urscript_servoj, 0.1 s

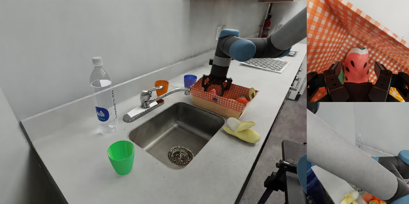R joints -223 -65 106 -132 -87 16, 527 -288 48, 5 3 -100, -86 -51 -6, 65. Camera 230 463 429, 60 -63 -50, -73 -69 -1
servoj([-3.8931, -1.1264, 1.8471, -2.3061, -1.5101, 0.2848])
rq_move(59)

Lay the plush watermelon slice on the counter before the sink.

servoj([-3.8903, -1.1226, 1.8484, -2.3113, -1.5102, 0.2876])
rq_move(184)
